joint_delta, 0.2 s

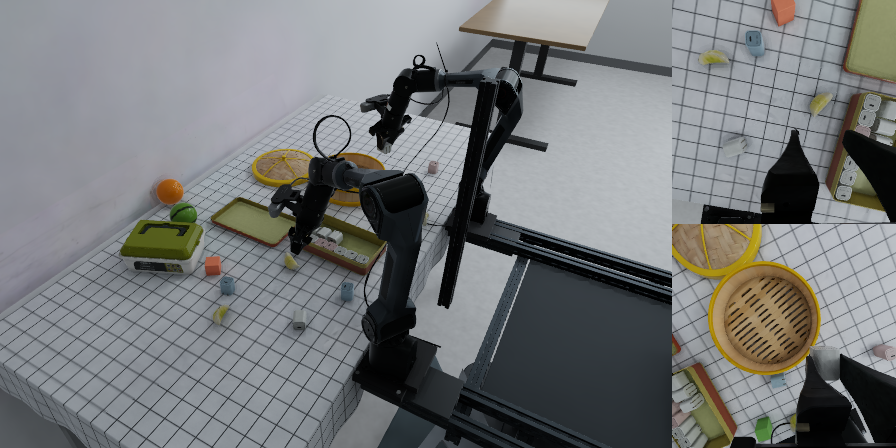R joints 2 75 -59 -5 61 32, 281 -312 157, 23 -12 -97, -45 -89 1, 29. L joints -33 85 -59 16 54 -52, 287 171 123, 31 6 -95, 18 -98 0, 55. Camera -213 932 875, 37 -70 -61, -88 -47 1

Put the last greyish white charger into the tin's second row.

R660555389469557605488 L620391625478483548504
